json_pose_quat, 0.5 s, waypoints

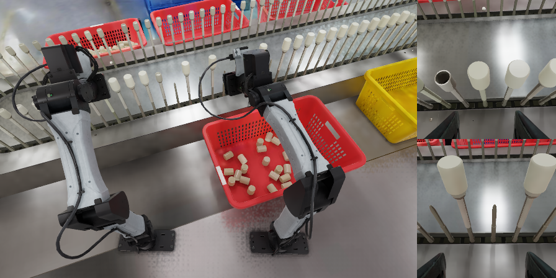R 468 -67 349, 82 31 -48, 35 -94 -1, 62. L 359 351 408, 74 26 -62, 31 -95 -3, 44. Camera -116 -4 874, 54 3 -84, 2 -100 -2
{"right": {"position": [0.468, -0.067, 0.349], "rotation": [0.095, -0.849, -0.148, -0.499], "gripper": 0.062}, "left": {"position": [0.359, 0.351, 0.408], "rotation": [0.082, -0.889, -0.136, -0.429], "gripper": 0.044}}

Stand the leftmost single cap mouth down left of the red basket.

{"right": {"position": [0.491, -0.040, 0.365], "rotation": [0.103, -0.821, -0.166, -0.537]}, "left": {"position": [0.375, 0.357, 0.398], "rotation": [0.071, -0.889, -0.150, -0.426]}}
